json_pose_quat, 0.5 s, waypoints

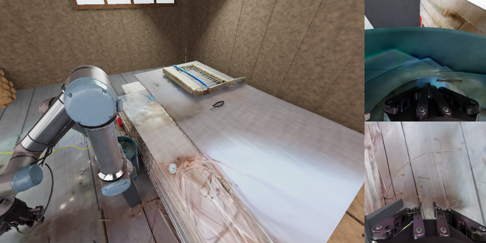R -360 -374 193, 3 0 -100, -97 25 -3, 32. L 40 114 -119, 22 47 -86, 95 -29 9, 0. Camera 60 -872 919, 41 64 -65, 84 -54 0
{"right": {"position": [-0.360, -0.374, 0.193], "rotation": [0.014, -0.614, 0.789, -0.009], "gripper": 0.032}, "left": {"position": [0.040, 0.114, -0.119], "rotation": [0.124, -0.767, -0.584, -0.237], "gripper": 0.000}}

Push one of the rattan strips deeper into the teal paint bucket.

{"left": {"position": [0.053, 0.110, -0.131], "rotation": [0.106, -0.799, -0.538, -0.245]}}
